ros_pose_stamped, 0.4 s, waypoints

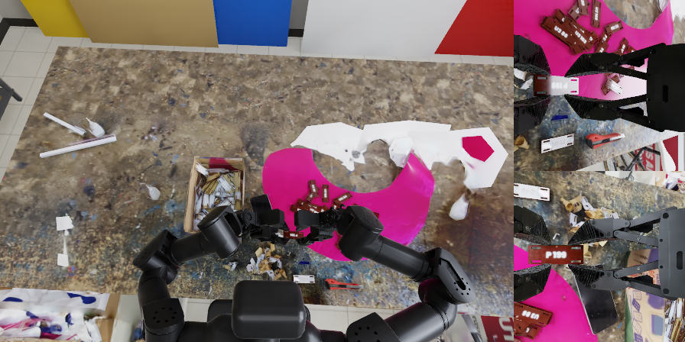R 345 -123 134, -2 42 -91, 100 3 0, 27. L 343 -79 137, 2 -68 -74, -100 -4 1, 28. Camera 75 15 1280, 41 2 -91, 5 -100 0
right_pose: {position: {x: 0.3445, y: -0.1226, z: 0.1343}, orientation: {x: -0.679, y: -0.702, z: -0.148, w: 0.155}}
right_gripper: {position: 0.0271}
left_pose: {position: {x: 0.3433, y: -0.0791, z: 0.1367}, orientation: {x: 0.673, y: -0.644, z: 0.260, w: 0.254}}
left_gripper: {position: 0.0276}

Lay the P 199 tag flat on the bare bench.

right_pose: {position: {x: 0.3445, y: -0.1226, z: 0.1343}, orientation: {x: -0.679, y: -0.702, z: -0.149, w: 0.156}}
right_gripper: {position: 0.0421}
left_pose: {position: {x: 0.3432, y: -0.0800, z: 0.1380}, orientation: {x: 0.672, y: -0.644, z: 0.261, w: 0.256}}
left_gripper: {position: 0.0136}
